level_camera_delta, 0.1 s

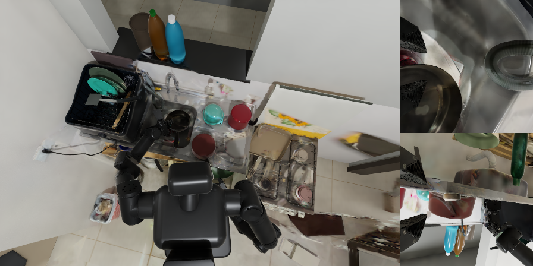R 121 1325 125, -44 -9 89, -12 -98 -16, 50. L -263 1393 548, -7 86 51, 94 -12 33, 45. Camera 1450, -1 95 32, 100 1 0

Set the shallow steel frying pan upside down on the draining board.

R500500500500500500501 L499506501500500500499
